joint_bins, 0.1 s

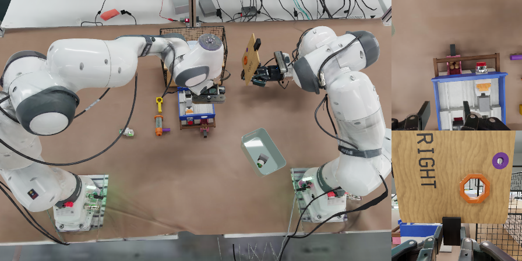R joints 39 48 -41 -120 107 65 -156, 500 -237 137, -3 100 0, 100 3 0, 27. L joints -46 24 -15 -100 8 126 117, 336 -44 193, 2 -2 -100, 3 100 -2, 45. Camera -185 17 1055, 40 -1 -91, -4 -100 -1

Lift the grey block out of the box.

128 128 128 128 128 128 128 0 132 127 129 125 127 129 129 137
